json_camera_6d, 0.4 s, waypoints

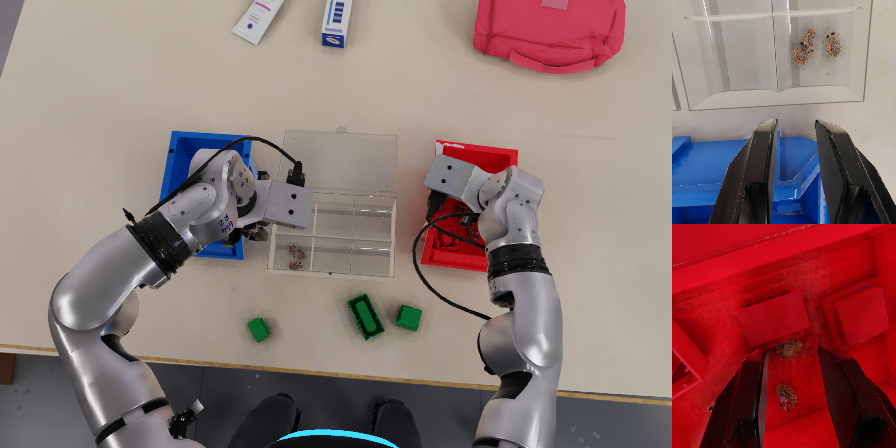R 196 -30 793, -15 5 99, 42 -90 11, 28. L -99 6 720, 19 34 92, -14 94 -32, 21. Camera 767, 0 -30 -95
{"right": {"position": [0.196, -0.030, 0.793], "rotation": [-0.895, -0.432, -0.111, 0.421, -0.901, 0.106], "gripper": 0.028}, "left": {"position": [-0.099, 0.006, 0.720], "rotation": [0.973, 0.070, -0.221, -0.140, 0.937, -0.321], "gripper": 0.021}}

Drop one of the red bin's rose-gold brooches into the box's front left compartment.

{"right": {"position": [0.196, -0.027, 0.798], "rotation": [-0.892, -0.437, -0.115, 0.425, -0.898, 0.112], "gripper": 0.027}, "left": {"position": [-0.141, -0.019, 0.705], "rotation": [0.975, 0.046, -0.216, -0.115, 0.941, -0.318], "gripper": 0.021}}
